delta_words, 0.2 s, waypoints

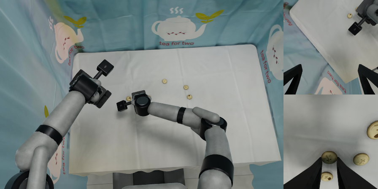R -22 1244 370, 1 100 0, -23 1 97, 23. L -191 907 336, -3 96 29, 78 20 -59, 89. Camera 1258, -1 94 33, 100 2 0

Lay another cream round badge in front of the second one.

R left 3 up 1 away 3 tipleft 1 close 4 L right 0
